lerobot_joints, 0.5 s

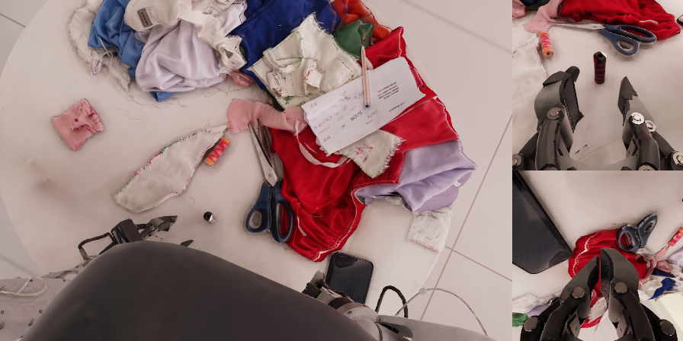R joints -1 -52 -57 -120 -122 -20 27, 219 -98 90, 21 41 -89, 2 91 42, 1. L joints 102 -52 -35 -77 63 14 47, 205 157 62, 83 -52 -22, -53 -85 1, 37. Camera 192 -1 1118, 16 8 -98, 42 -91 0
{"right_j1.pos": -0.9, "right_j2.pos": -51.8, "right_j3.pos": -57.4, "right_j4.pos": -119.7, "right_j5.pos": -121.6, "right_j6.pos": -19.8, "right_j7.pos": 27.2, "right_grip.pos": 1, "left_j1.pos": 102.0, "left_j2.pos": -51.8, "left_j3.pos": -35.4, "left_j4.pos": -76.8, "left_j5.pos": 62.6, "left_j6.pos": 14.0, "left_j7.pos": 47.5, "left_grip.pos": 31}

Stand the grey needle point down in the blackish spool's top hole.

{"right_j1.pos": -6.0, "right_j2.pos": -49.0, "right_j3.pos": -53.4, "right_j4.pos": -118.7, "right_j5.pos": -117.2, "right_j6.pos": -13.3, "right_j7.pos": 29.9, "right_grip.pos": 0, "left_j1.pos": 102.0, "left_j2.pos": -51.8, "left_j3.pos": -35.4, "left_j4.pos": -76.8, "left_j5.pos": 62.6, "left_j6.pos": 14.0, "left_j7.pos": 47.5, "left_grip.pos": 31}
